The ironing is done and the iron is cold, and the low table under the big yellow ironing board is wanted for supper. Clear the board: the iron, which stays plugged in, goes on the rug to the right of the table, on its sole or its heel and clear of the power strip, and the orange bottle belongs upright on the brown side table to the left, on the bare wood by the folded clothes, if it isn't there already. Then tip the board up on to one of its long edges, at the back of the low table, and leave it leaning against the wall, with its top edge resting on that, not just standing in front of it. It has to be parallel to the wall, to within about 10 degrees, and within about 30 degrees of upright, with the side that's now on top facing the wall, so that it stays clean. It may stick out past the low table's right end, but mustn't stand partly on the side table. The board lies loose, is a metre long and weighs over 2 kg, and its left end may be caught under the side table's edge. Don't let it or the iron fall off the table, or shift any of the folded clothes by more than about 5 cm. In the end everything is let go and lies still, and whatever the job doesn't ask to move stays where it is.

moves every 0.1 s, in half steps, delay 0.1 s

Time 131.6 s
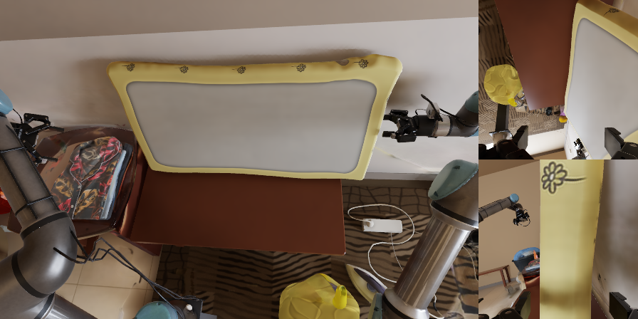C561 R587750409400500509509526596088 L342682365574566509508478597087

R533504497
R531504496
R529502498
R525502498
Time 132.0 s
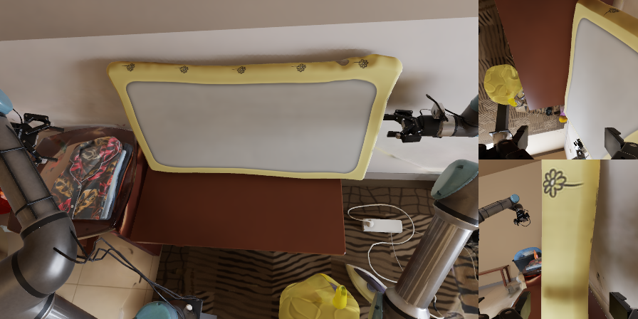C561 R591750408400500509509526596088 L342682365574566509508478597087

R522502499
R520504499
R518504499
R516504498
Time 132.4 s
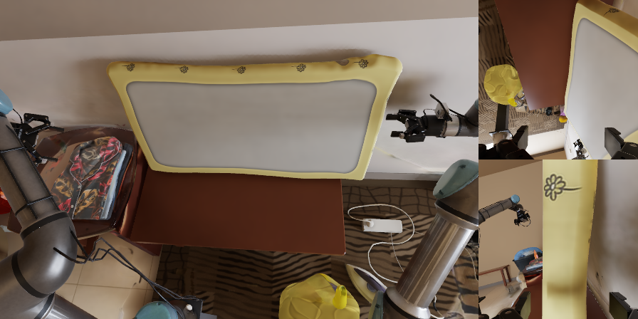C561 R594749408400500509509526596088 L342682365574566509508478597087

R514504498
R514504498
R512504498
R512504500
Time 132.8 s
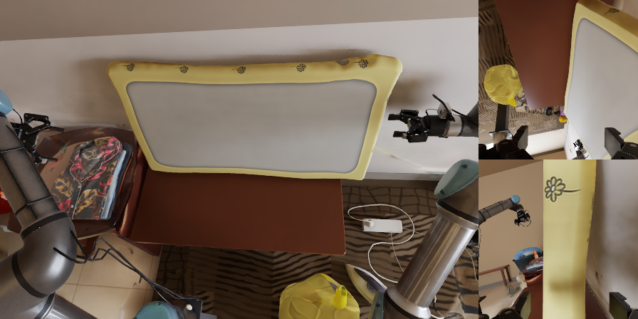C561 R596750408400500509509526596088 L342682365574566509508478597087

R510502499
R510502499
R508502499
R508504499
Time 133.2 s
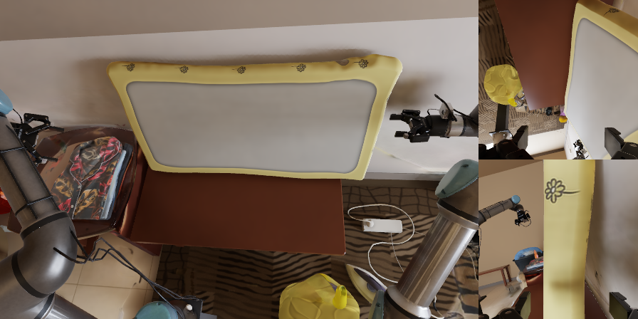C561 R597749408400500509509526596088 L342682365574566509508478597087

R508504499
R508504499
R508504499
R508504499
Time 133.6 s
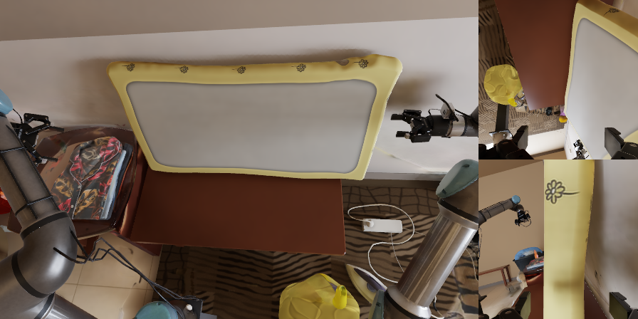C561 R598750408400500509509526596088 L342682365574566509508478597087

R508504499
R508504499
R508504499
R506502499
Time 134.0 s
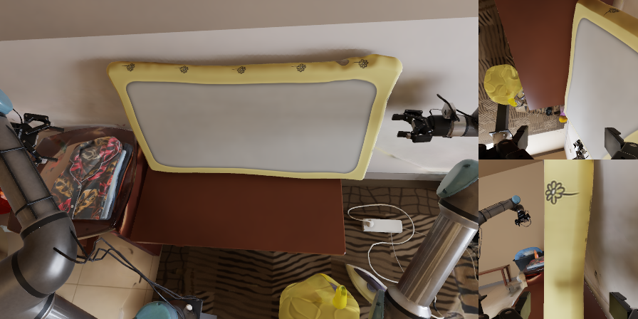C561 R599750408400500509509526596088 L342682365574566509508478597087

R504502499
hold
hold
hold
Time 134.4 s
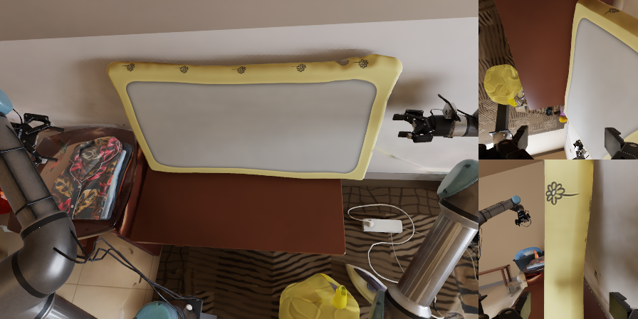C561 R600750407400500509509526596088 L342682365574566509508478597087

hold
hold
hold
hold
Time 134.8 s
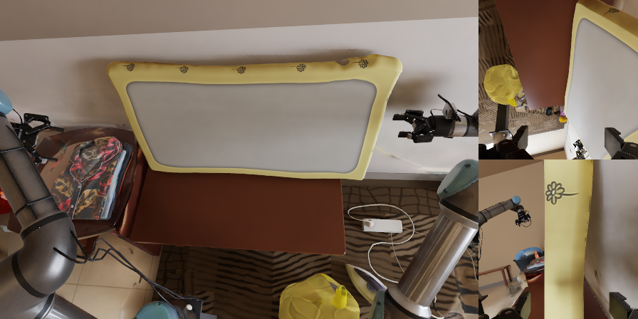C561 R600750407400500509508526596088 L342682365574566509508478597087

hold
hold
hold
hold
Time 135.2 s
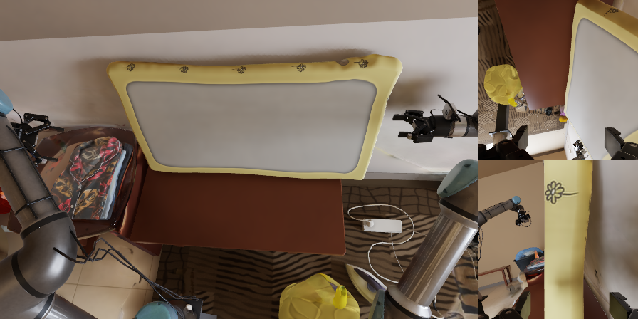C561 R600750407400500509508527596088 L342682365574566509508478597087

hold
hold
hold
hold
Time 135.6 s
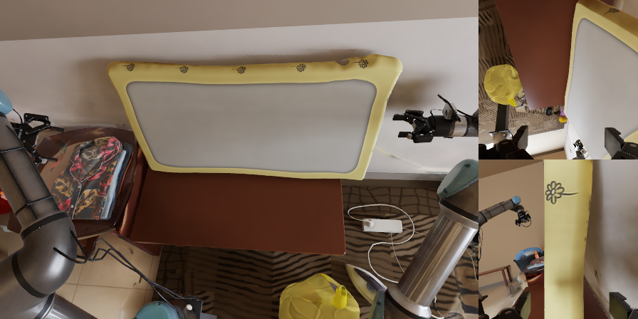C561 R600750407400500509508527596088 L342682365574566509508478597087

done
